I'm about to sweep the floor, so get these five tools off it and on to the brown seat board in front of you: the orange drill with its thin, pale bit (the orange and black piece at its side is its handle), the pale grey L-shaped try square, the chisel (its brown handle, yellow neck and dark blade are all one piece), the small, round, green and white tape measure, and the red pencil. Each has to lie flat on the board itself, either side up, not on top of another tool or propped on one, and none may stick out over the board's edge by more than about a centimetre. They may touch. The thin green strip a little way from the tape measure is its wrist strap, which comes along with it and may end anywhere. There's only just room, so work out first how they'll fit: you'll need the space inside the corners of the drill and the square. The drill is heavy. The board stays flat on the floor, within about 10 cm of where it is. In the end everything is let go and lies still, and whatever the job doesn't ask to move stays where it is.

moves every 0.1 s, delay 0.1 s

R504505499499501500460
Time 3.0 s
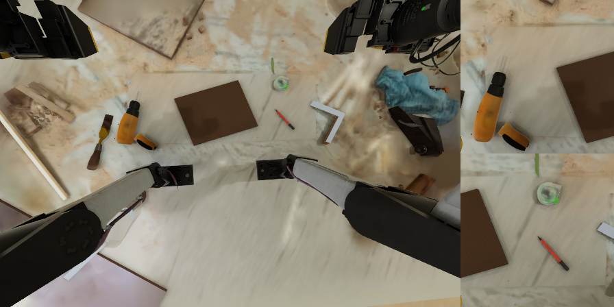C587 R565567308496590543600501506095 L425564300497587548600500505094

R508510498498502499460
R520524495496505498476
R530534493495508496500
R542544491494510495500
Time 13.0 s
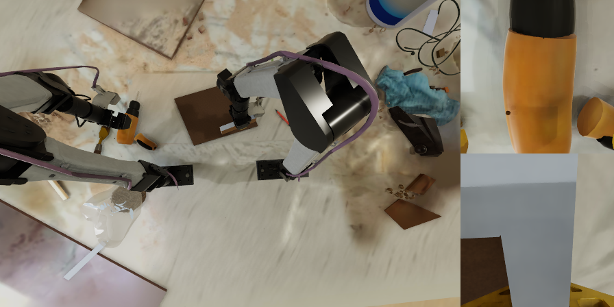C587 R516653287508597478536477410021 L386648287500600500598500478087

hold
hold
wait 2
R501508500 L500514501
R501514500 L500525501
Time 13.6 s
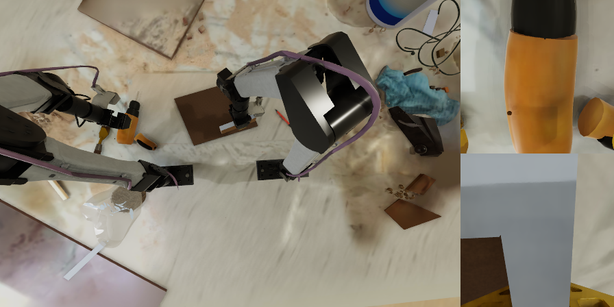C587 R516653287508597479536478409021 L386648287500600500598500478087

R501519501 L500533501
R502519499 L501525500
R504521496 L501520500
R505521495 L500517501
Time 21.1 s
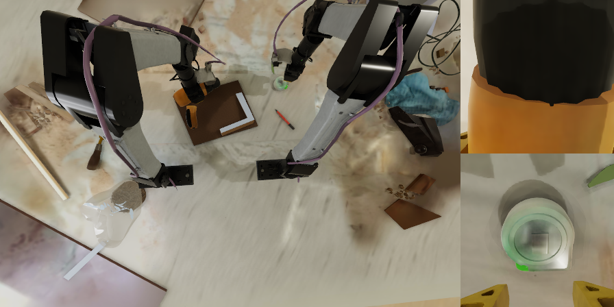C587 R570650344501600500523500597038 L466652322500600501545501411063

hold
L500502499
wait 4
R499506500500501500540 L499505497500501500490
R499512500500501500540 L498508496500502500490
R499524500500501500538 L498515496
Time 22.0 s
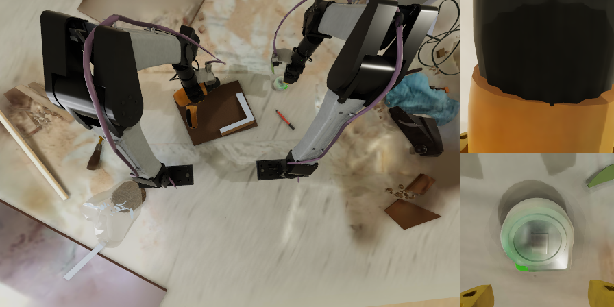C587 R570651344501600500523500597066 L466652322500600502545502411063

R500531498500501500517 L498520494
R499533497500500500509 L499522494
R500524496 L499520494
R500518498 L498521494497501501490
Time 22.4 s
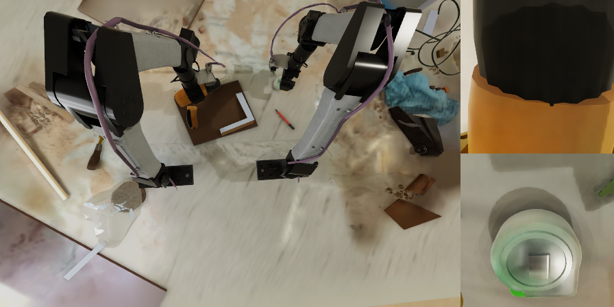C587 R570659344501600500523500597093 L466654322501600504544503410063

R500515499 L498521493497501501490
R500516497 L498521493497501501490
R499517494 L498520493497501501490
R499516493 L497519492497501501490
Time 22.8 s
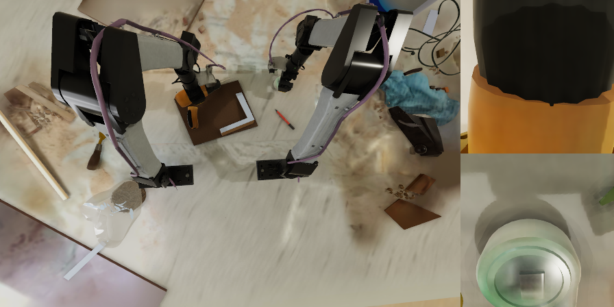C587 R570663345501600502523498597093 L466656323501600504544503410063

R499514494 L497519492497501501490
R499514495 L498519492497501501490
R499514494 L498519491497501501490
R499512494 L498517491497500501490
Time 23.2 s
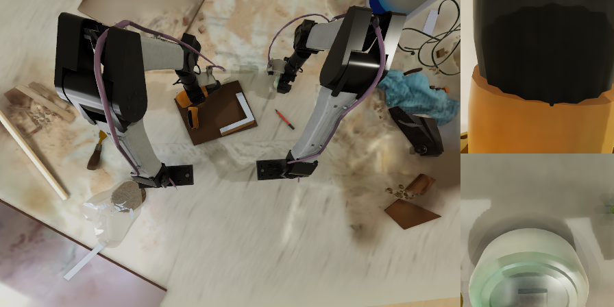C587 R570666345501600502523498597093 L466658323501600505543504410063

R499508493 L497515491496500501490
R499505493 L497514491496500501490
R499504493 L497513492496500501490
R499504493 L498513492497500501490
